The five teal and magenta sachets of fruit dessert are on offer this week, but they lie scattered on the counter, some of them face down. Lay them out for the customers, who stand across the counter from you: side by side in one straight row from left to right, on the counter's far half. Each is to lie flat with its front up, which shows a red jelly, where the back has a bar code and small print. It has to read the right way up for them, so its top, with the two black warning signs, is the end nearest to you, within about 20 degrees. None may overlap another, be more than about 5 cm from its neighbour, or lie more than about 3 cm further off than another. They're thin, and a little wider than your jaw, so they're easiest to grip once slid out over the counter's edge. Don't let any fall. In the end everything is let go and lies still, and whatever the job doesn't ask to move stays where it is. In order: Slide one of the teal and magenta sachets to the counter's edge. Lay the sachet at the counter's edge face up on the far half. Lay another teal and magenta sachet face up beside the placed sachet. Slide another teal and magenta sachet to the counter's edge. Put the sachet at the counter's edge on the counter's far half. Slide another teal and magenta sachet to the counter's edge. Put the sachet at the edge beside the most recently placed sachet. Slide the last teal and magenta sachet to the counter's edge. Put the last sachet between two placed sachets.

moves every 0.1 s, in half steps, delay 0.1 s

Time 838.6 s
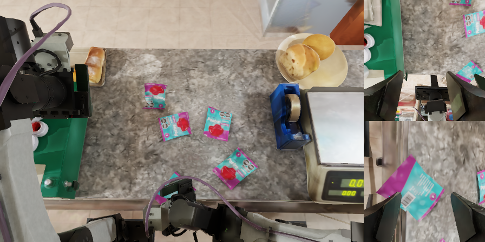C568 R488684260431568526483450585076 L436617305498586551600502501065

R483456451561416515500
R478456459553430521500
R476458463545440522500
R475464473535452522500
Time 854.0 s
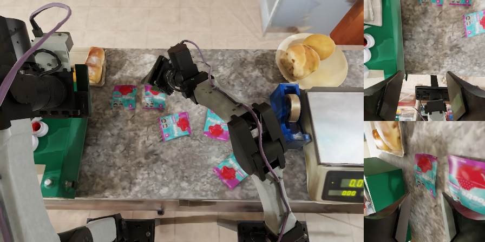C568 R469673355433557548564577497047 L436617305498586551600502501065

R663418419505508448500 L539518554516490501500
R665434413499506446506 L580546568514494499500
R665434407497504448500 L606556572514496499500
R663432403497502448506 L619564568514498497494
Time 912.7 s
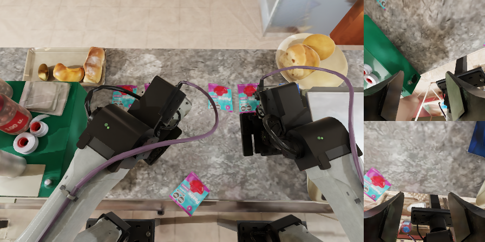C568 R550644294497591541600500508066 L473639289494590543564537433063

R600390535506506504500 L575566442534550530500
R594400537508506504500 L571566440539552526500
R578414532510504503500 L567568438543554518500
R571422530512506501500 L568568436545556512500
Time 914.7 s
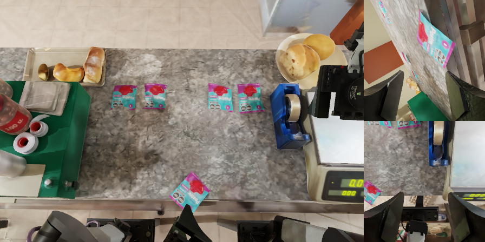C568 R575619305500588548600502497066 L497682250539557572464582455063

R500500504 L498496504
R502500504
R502498504
R502498504
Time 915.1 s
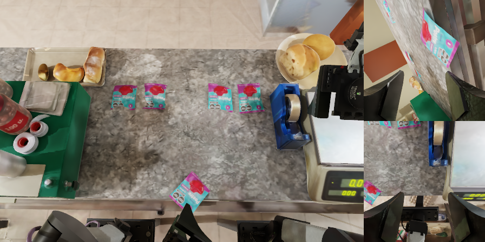C568 R575619305500588548600502497066 L498681251540555573464583457063

R500498504
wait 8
L492514496502494502505
L487526489504490502505
L495540486500492500500
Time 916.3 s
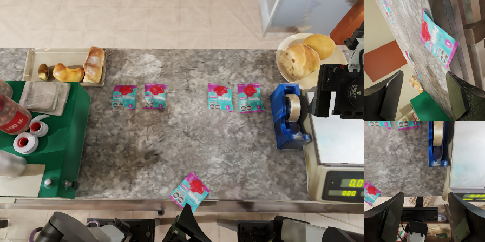C568 R576619305500587549600502497067 L496684250538555575462582458068

L509542482494494492500
L519542485491498487500
L523548485491500485500
L524548493493502490500
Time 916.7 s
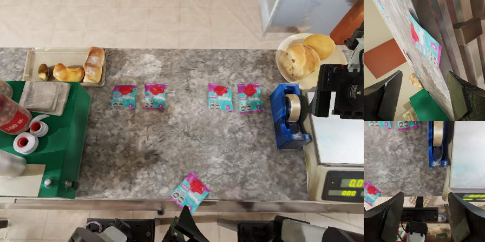C568 R576619305500587549600502497067 L496690249536555576461583459068

L528544500494502492500
L536534508496502492500
L539528518498502494500
L539516528500502496500
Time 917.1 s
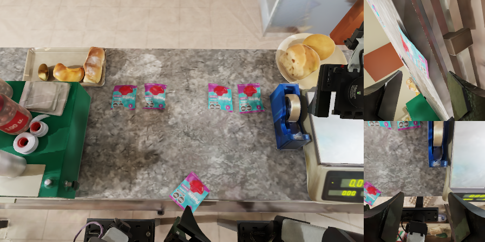C568 R576619305500587549600502497067 L498696250537555575461582459068

L540504532500502498500
L532498532500498498500
L524496531500496498500
L517496519
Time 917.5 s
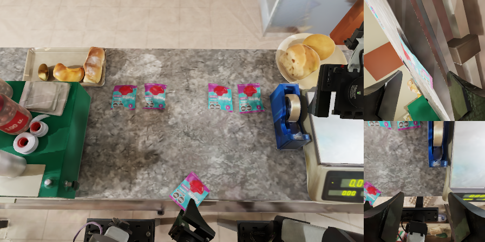C568 R576619305500587549600502497067 L501697256535555576459582459068

L515498511
L516498503498500492500
L514498501498498492500
L512498503498498492500
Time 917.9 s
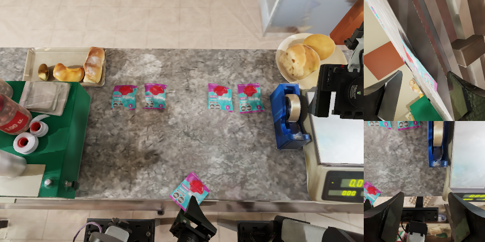C568 R576619305500587549600502497067 L501697257534555576458581460068

L510498503498498492500
L510498503498498494500
L506498500
L504498500
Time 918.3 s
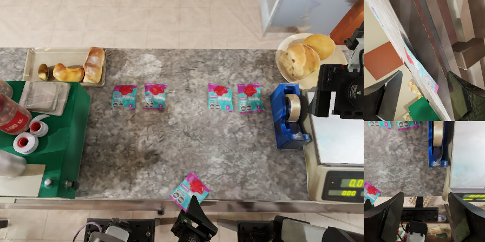C568 R576619305500587549600502497067 L502697257535555576460582459068

L504498500
L502498500
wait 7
L500510494498498496484
L497520490498498494484
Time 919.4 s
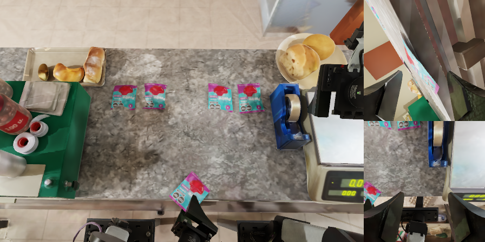C568 R576619305500587549600502497067 L502697257535555576460582459062

L493524488498498496473
L487526489500500500483
L486518491502502504476
L488512495502502504486
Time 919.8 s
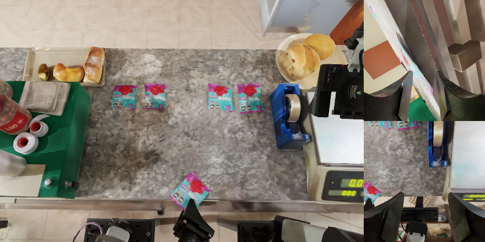C568 R576619305500587549600502497067 L502699256535555576462583458031

L482506501504500508483
L474504501503500514490
L474486503503502518486
L474470503503504522489
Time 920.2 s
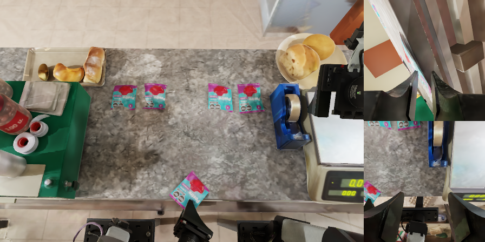C568 R576619305500587549600502497067 L502697257535552578463584461018

L486456503499504518489
L496454502495504518492
L502460504493504518489
L504466508493502518492
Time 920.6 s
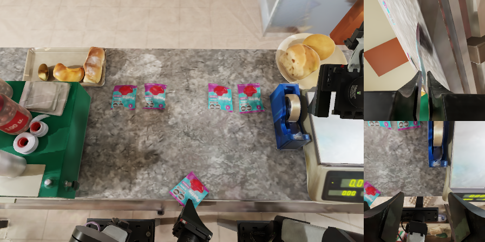C568 R576619305500587549600502497067 L503688258537550578464586463005

L490470507495502522500
L480466505497502526500
L494446496493502514500
L513432489490502501496
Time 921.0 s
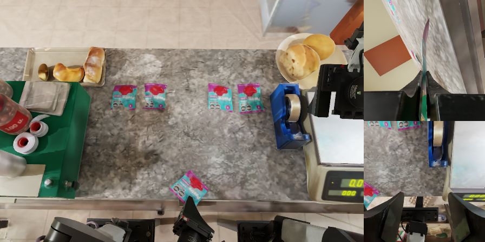C568 R576619305500587549600502497067 L502681259535552578461584462004

L513450489490502499496
L502476492494502506496
L490502497495502514496
L492506498497502514496
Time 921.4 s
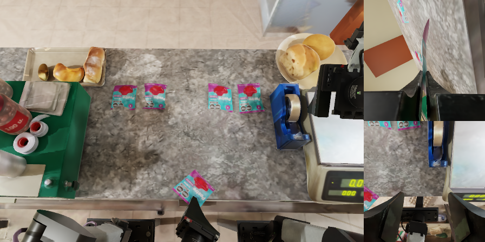C568 R576619305500587549600502497067 L505674259538551577466585460004

L496506496495502512496
L496506496495502510496
L498506496496502508496
L500504496496502506496
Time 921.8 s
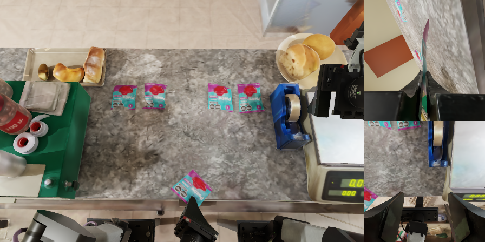C568 R576619305500587549600502497067 L504675258536553576462583460004

hold
hold
hold
hold
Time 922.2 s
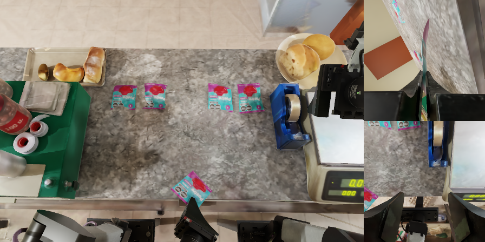C568 R576619305500587549600502497067 L504675258536555575461582459004

hold
L517492525500498498496
L531486552496496498496
L537478598496486496496
L543472625495480490496
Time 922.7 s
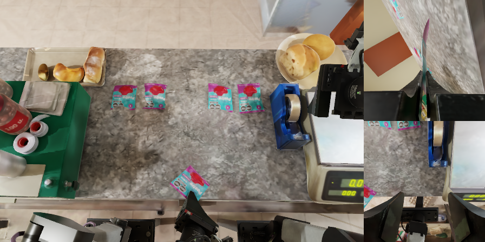C568 R576619305500587549600502497067 L503675267527557577459580455004

L538470644497474488496
L534474650499474488496
L528488650498472492496
L524498650498472494496
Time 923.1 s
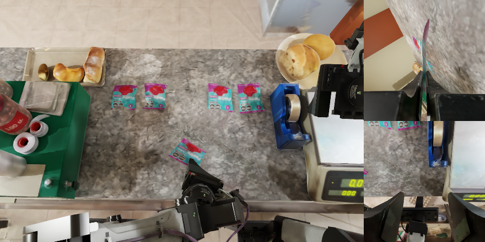C568 R576619305500587549600502497067 L503672292508559580471578445004

L524502648498470494496
L522506647500470494496
L520512647502468494496
L516518647502468494496
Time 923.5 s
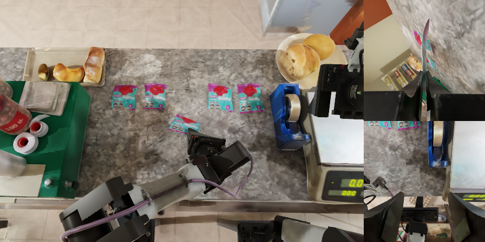C568 R576619305500587549600502497067 L503674317489561578481576438004

L517522639502470494496
L513526625502474496496
L513526601502480498496
L512526583502482498496
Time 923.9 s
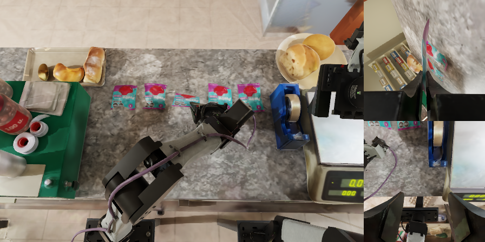C568 R576619305500587549600502497067 L505677340478560576493577437004

L513520563504486496496
L513514553508488492496
L510520533508492492496
L509528521508494492496
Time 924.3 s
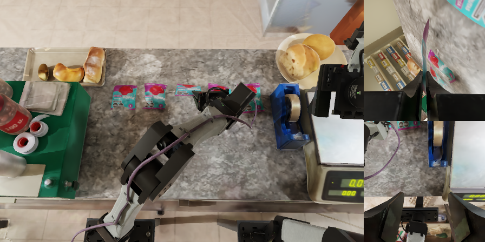C568 R576619305500587549600502497067 L506680349474560576496578437004

L506534508506496494496
L506536504506496496496
L506526506506496494496
L506520504506496494496
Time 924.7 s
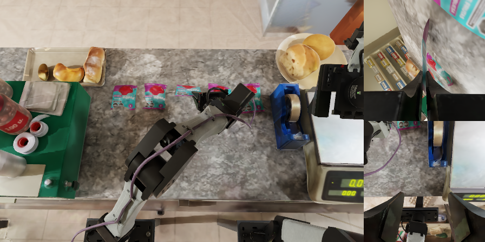C568 R576619305500587549600502497067 L506683349473561575495576436004

L506514504508496492496
L506512506508496492496
L506512506508496492496
L506512506508496492496
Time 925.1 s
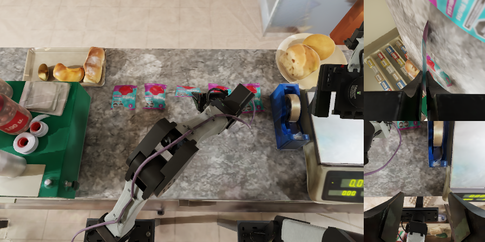C568 R576619305500587549600502497067 L506684349473561575496577436004

L504510504508498494496
L502508502506498496496
L500506500
L498504498
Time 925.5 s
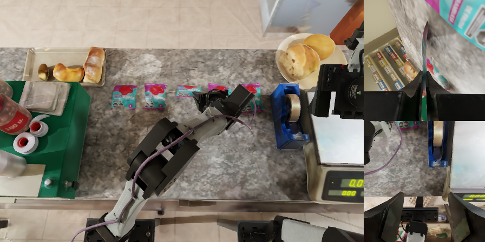C568 R576619305500587549600502497067 L507685350475559576499579438004

L498504496
L498504496
L498502496
L498502496
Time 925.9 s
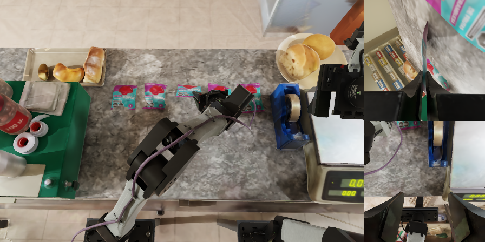C568 R576619305500587549600502497067 L507685350474559577499579439004

L500502496
hold
L502506498498500500514
L502508500500500498507
L502518496500500498516
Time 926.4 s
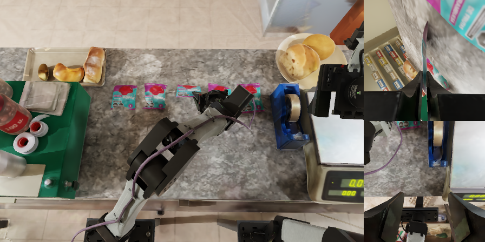C568 R576619305500587549600502497067 L506685350474559577499579439014

L502522492502500498508
L503524490502500498518
L503522488502498498512
L505514478502498498510
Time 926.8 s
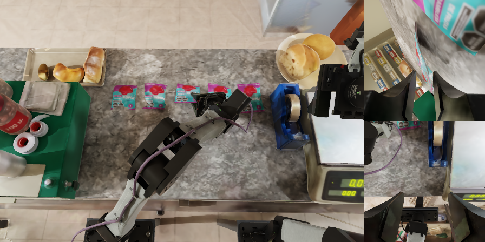C568 R576619305500587549600502497067 L505690348473560575499578438032

L506506468
L506500462
L508490464504500498500
L512470467504502494500
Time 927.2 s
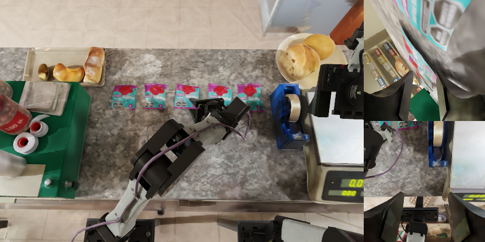C568 R576619305500587549600502497067 L504694343470558575497579438035

L514462463500504492500
L514436457500504492505
L514412455500504492505
L471388444491486477508
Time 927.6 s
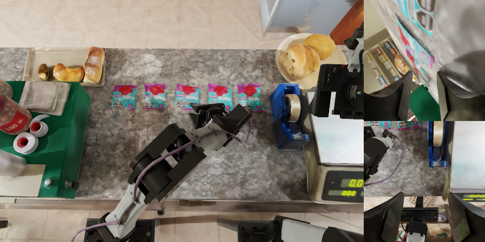C568 R576619305500587549600502497067 L505691337471559576497578438039

L423376434482468463505
L390378424475454451508
L370388415469446446506
L369402407465444444509
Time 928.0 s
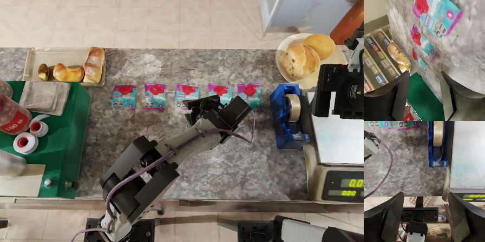C568 R576619305500587549600502497067 L493671331472567568526574438049

L377412397463446444506
L391406402469450440508
L401394411477450437505
L410382419486452433509
